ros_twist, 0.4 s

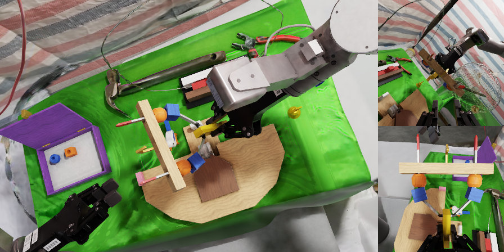R 371 -62 214, -11 81 -58, 99 13 0, 11. L 315 107 285, 33 -93 -15, -60 -34 72, 25. Camera 278 -105 713, 21 16 -96, -29 -93 -22

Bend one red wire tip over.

right_twist: {linear: {x: -0.068, y: -0.089, z: 0.117}, angular: {x: 0.61, y: 0.08, z: 0.07}}
right_gripper: {position: 0.000}
left_twist: {linear: {x: -0.075, y: -0.096, z: 0.112}, angular: {x: -0.32, y: -1.24, z: -0.05}}
left_gripper: {position: 0.026}
